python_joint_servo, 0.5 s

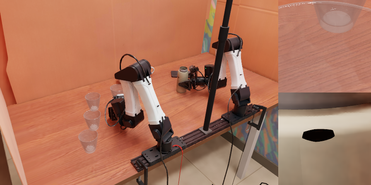R joints -7 119 23 81 -47 -10, 379 -175 72, 75 65 -15, 65 -76 -2, 91. L joints 21 117 18 76 37 15, 366 281 38, 91 -30 -31, -31 -95 1, 72. Camera -588 741 782, 73 -45 -52, -53 -85 0
right.servo_j([-0.129, 2.076, 0.408, 1.414, -0.822, -0.166])
right.gripper.move(0.091)
left.servo_j([0.361, 2.048, 0.313, 1.329, 0.647, 0.256])
left.gripper.move(0.072)

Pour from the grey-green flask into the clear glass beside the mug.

right.servo_j([-0.130, 2.074, 0.397, 1.417, -0.824, -0.166])
left.servo_j([0.361, 2.049, 0.313, 1.332, 0.647, 0.255])
left.gripper.move(0.065)
